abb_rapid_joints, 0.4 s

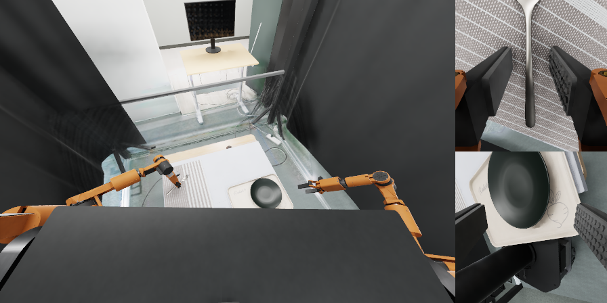R joints 104 -48 -92 -66 81 89 -9, 339 -424 168, 10 63 -77, -10 -76 -64, 71. L joints -104 -71 144 -77 -24 72 -4, 415 343 22, -1 1 -100, -66 -75 0, 33. Torso joints 14. Base. Camera 56 -1 961, 56 0 -83, 1 -100 1
T_ROB_R: MoveAbsJ [103.9,-47.8,-91.7,-65.8,81.0,89.4,-9.0], vmax, fine, tool0;
T_ROB_R: g_MoveTo 71.1;
T_ROB_L: MoveAbsJ [-104.4,-71.0,144.4,-76.8,-24.1,72.3,-4.0], vmax, fine, tool0;
T_ROB_L: g_MoveTo 32.7;
Set_torso [14.2];
Set_base [0.0,0.0,0.0];

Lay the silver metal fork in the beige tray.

T_ROB_R: g_MoveTo 72.6;
T_ROB_L: MoveAbsJ [-104.4,-71.1,144.4,-76.6,-23.8,72.0,-4.0], vmax, fine, tool0;
T_ROB_L: g_MoveTo 30.4;
Set_base [0.0,-0.3,0.0];
